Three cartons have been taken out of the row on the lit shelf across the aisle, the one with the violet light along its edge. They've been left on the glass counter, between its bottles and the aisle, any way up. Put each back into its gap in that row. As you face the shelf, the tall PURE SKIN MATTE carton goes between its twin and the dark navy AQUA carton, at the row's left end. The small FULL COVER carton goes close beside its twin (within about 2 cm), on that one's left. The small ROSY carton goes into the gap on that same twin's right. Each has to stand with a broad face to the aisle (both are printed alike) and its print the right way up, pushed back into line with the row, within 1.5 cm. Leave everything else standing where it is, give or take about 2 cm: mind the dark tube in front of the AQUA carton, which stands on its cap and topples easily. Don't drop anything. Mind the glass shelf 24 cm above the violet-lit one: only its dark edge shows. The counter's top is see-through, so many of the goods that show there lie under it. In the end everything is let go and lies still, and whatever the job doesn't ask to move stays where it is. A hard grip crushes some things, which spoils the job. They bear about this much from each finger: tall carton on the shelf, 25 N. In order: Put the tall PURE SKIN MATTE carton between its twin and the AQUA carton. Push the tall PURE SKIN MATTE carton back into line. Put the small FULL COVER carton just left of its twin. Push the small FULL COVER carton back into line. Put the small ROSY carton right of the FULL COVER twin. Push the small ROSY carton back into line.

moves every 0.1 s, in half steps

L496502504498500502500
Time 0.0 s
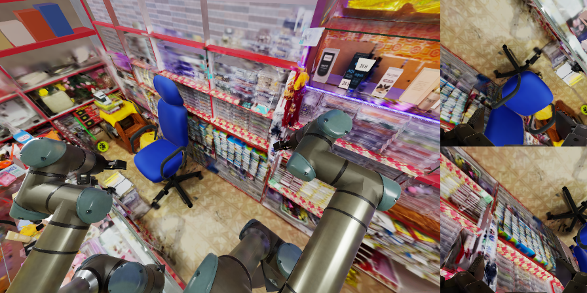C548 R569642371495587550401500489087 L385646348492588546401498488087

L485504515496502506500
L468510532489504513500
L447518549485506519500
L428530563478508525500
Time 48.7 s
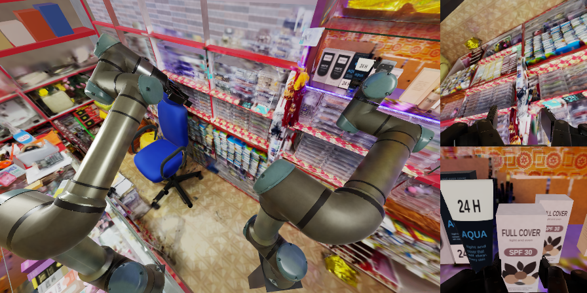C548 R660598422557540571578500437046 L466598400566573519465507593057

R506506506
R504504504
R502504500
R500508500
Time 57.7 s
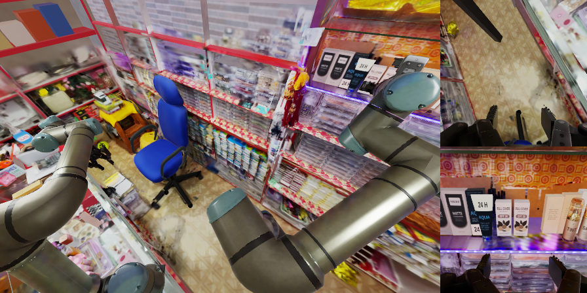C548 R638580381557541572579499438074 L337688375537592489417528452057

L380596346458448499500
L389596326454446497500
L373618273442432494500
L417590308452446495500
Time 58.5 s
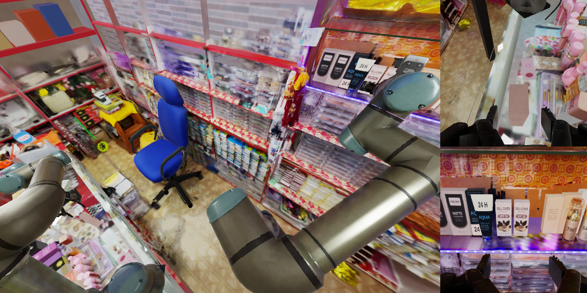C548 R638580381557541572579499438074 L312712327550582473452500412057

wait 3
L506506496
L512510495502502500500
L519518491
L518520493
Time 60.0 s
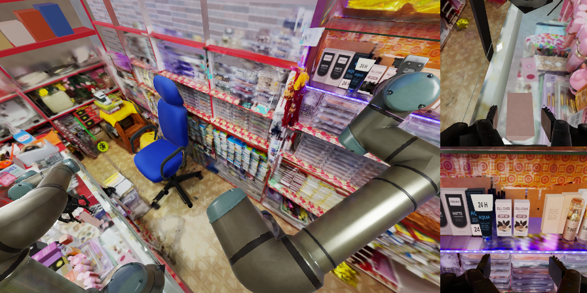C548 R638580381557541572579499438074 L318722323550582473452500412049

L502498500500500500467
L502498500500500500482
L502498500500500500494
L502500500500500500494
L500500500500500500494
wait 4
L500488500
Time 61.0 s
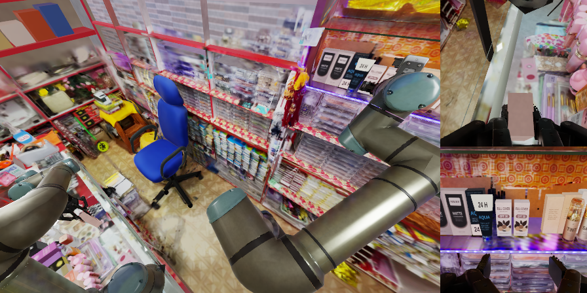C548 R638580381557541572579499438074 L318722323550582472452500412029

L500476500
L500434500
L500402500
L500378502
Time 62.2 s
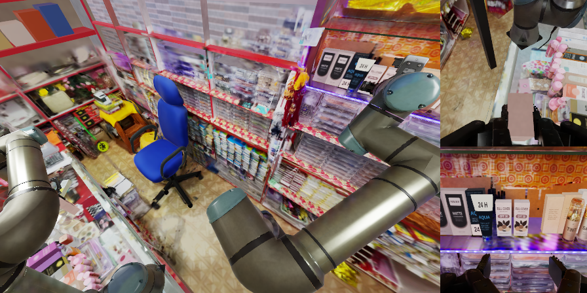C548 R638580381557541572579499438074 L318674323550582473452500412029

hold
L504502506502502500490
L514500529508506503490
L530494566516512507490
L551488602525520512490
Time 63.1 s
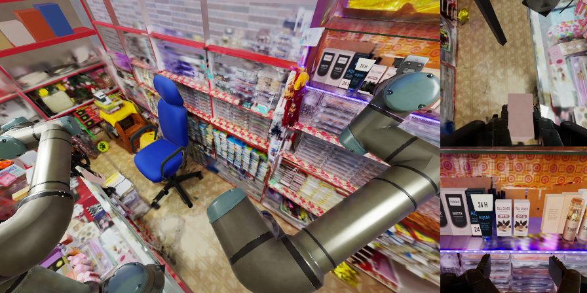C548 R638580381557541572579499438074 L341668359534594492429520432029

L689430667561548510490
L718416651566554506490
L744402627568556501490
L762390596568560497490
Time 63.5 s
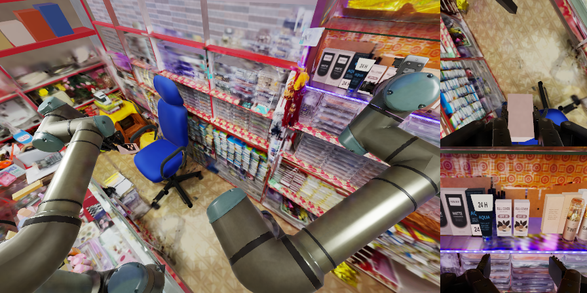C548 R638580381557541572579499438074 L382652386533592521412538473029

L771380558567560490490
L771374518565562488490
L760374481563560484490
L740378450559558482490
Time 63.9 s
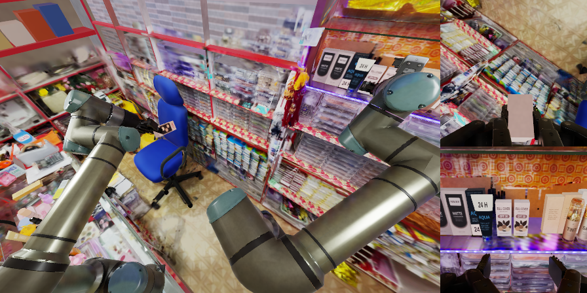C548 R638580381557541572579499438074 L431629389553575540415546526029

L714384424553554480490
L682396410546550479490
L649410406537544480490
L612428413531536484490
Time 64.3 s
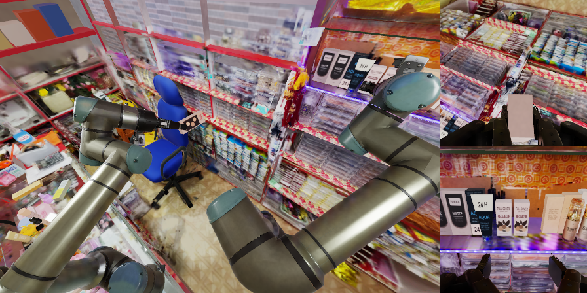C548 R638580381557541572579499438074 L463610373574555540435543562029

L579446429523526488490
L545470455515516493490
L519488481504506496490
L504498496
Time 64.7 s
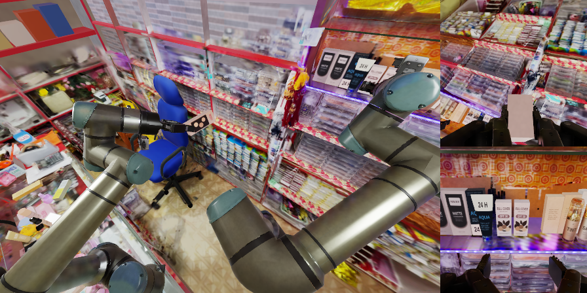C548 R638580381557541572579499438074 L471605365580548537443540572029

hold
hold
hold
R485506509502496504500
R442518534505486514500
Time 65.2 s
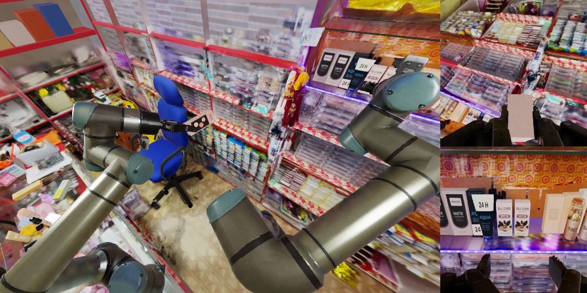C548 R637580382555541573580500440074 L471605365580548537443540571029

R375534566510474533500
R306548587513460549500
R245558589512452565500
R195562570507444577500
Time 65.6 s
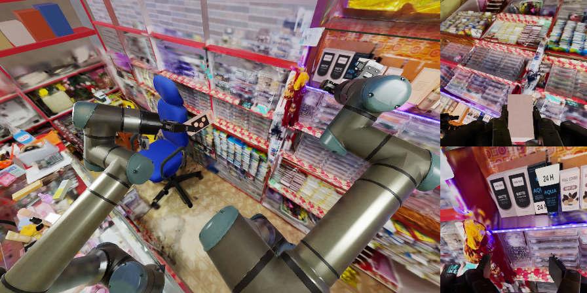C548 R599589397520548586587532462074 L471605365580548537443540571029

R293538536501464552500
R275534509494462556500
R231536482487456569500
R267530480488462559500
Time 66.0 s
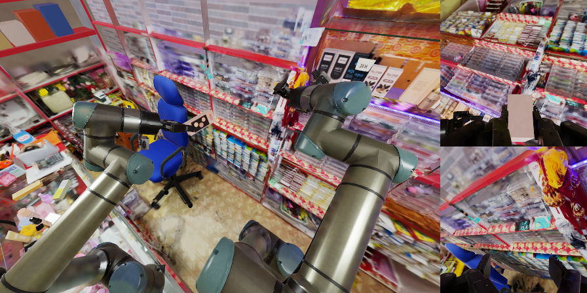C548 R553596398476550583574565483074 L471605365580548537443540571029

R279522449480464557500
R261520418472460562500
R293516426476464555500
R326510412473468546500
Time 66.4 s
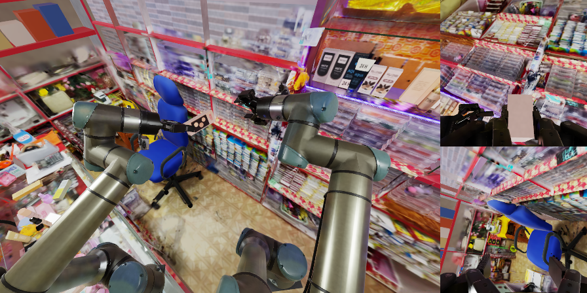C548 R515599386442547567552584486074 L471605365580548537443540571029

R333506395465468546500
R301504362456460553500
R361498388465470540500
R419498426478482523500
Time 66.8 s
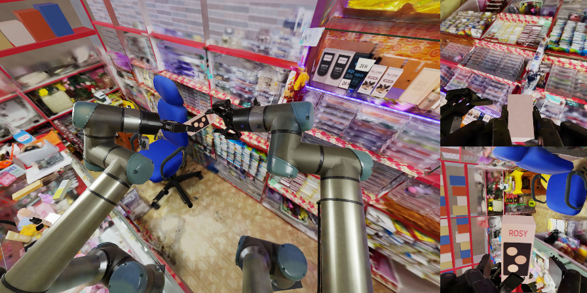C548 R486599366418539542531592474074 L471605365580548537443540571029

R466500468489492509500
R493502491
hold
hold
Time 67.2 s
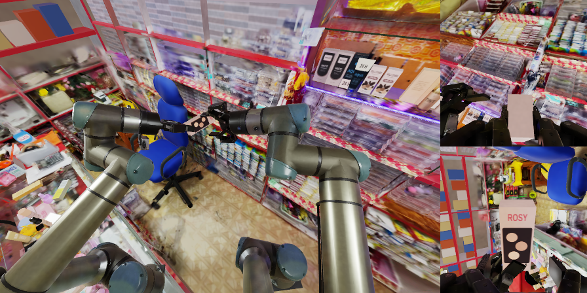C548 R483599363417539539529591472074 L471605365580548537443540571029

hold
hold
R496500502
R485506509
R473514518
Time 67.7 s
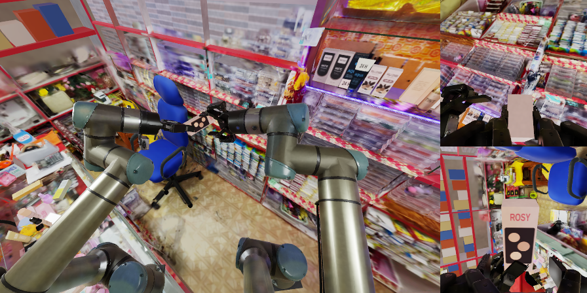C548 R482599364417539539529592473074 L471605365580548537443540571029

R460522523500500498500
R456522523
R457520517
R471514512500500502500
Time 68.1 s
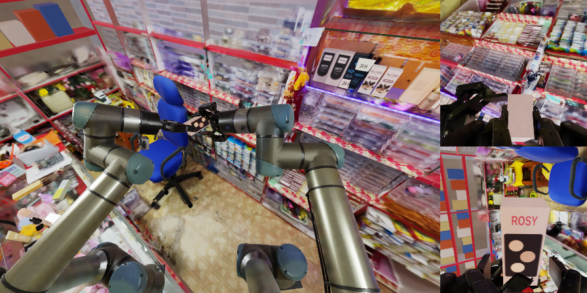C548 R474603368417539540530592473074 L471605365580548537443540571029

R486508505
R496506502
R498504500
hold
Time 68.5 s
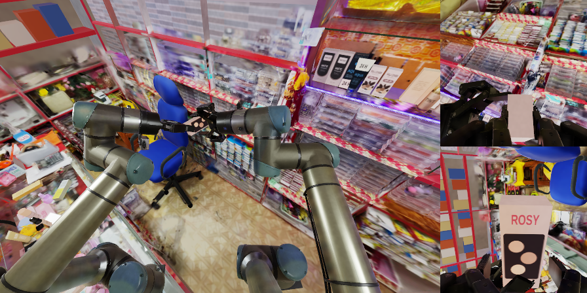C548 R473603368417538540529592473074 L471605365580548537443540571029

hold
hold
R500502500500500500467
R500502500500500500467
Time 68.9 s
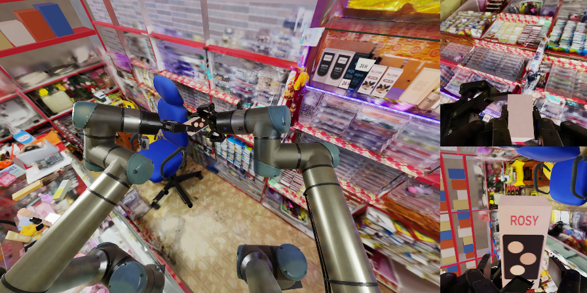C548 R473603368417538540529592473066 L471605365580548537443540571029

R500502500500500500467
R500500500500500500483
R500500500500500500494
R500498500500500500495
R500500500500500500495
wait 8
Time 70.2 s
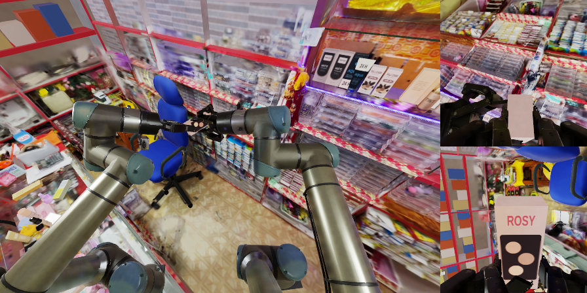C548 R473604368417538540529592473046 L471605366580548537443540571029

L502500500500500500527
L502500500500500500528
L500500500500500500527
L500500500500500500519
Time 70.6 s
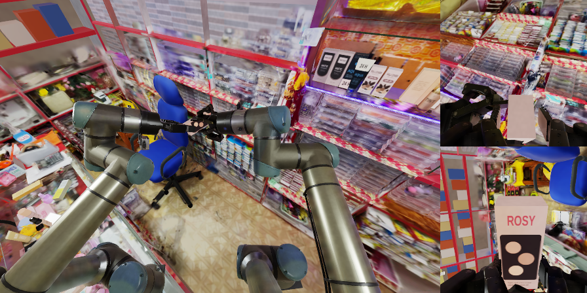C548 R473603368417538540529592473046 L472605365580548537443540571053

L500500500500500500507
hold
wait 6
L478478497
L458458491
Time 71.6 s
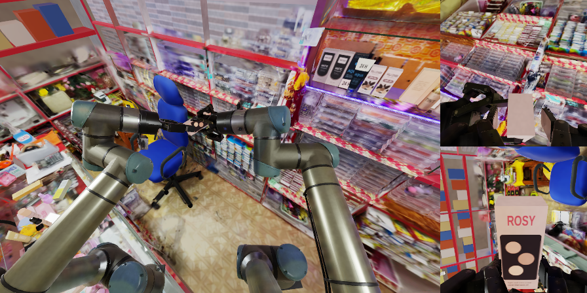C548 R473604368417538540529592473046 L470603365580548537443540571057

L443440488
L445440486
L464462492
L484484497
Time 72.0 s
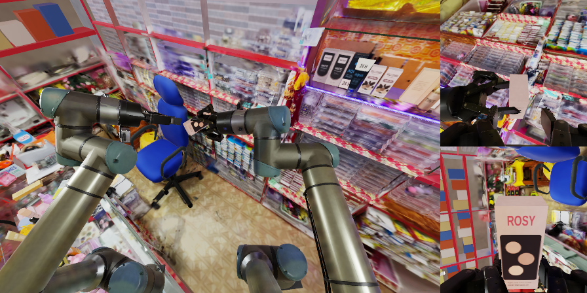C548 R473604368417538540529592473046 L461594363580548537443540571057

hold
hold
R507500509502502498490
R532500536509508493490
R571500579519516485490
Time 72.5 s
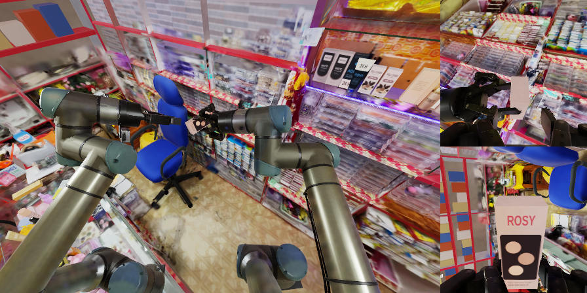C548 R477604372419539543531592475046 L461594363580548537443540571057

R616496616530524476490
R661496641536530468490
R706496654539538459490
R750494655539542451490
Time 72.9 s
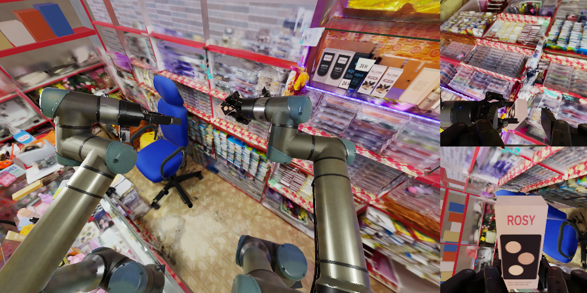C548 R508604398439542567547587487046 L461594363580548537443540571057

R789492642536546440490
R695492583521530459490
R712492564517532457490
R763488550516538447490
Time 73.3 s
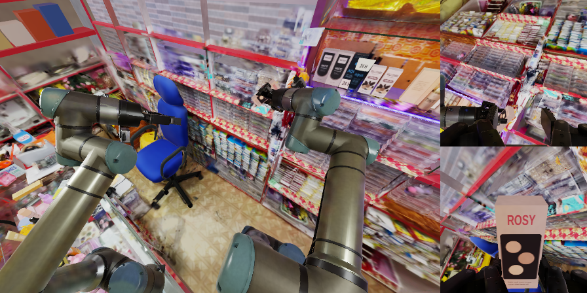C548 R551603415470545584569571486046 L461594363580548537443540571057

R732490542513532455490
R732488514507532452490
R765486490504536446490
R733488488503532454490
